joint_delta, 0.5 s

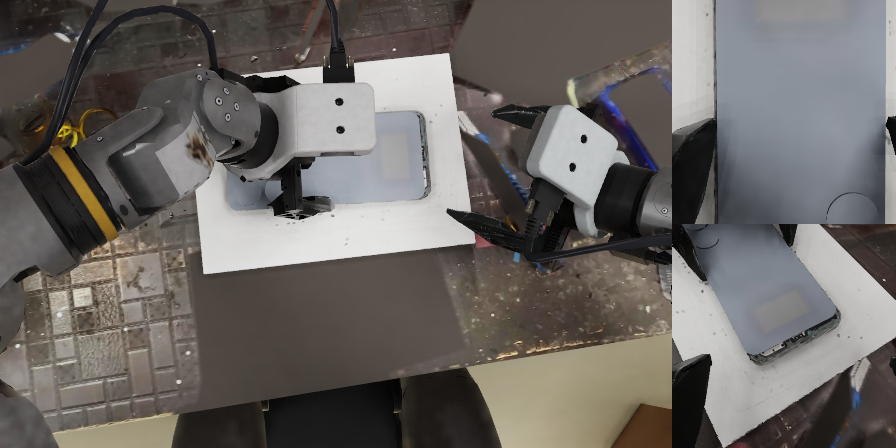R joints -16 -42 1 -17 15 39 64, 280 -115 67, 35 72 -60, 90 -44 -1, 82. L joints -78 44 -77 5 -45 42 -43, 297 10 23, 2 -50 -87, -100 -6 1, 74. Camera 149 19 708, 14 -3 -99, -2 -100 3

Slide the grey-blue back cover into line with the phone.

L500491499506503496503496
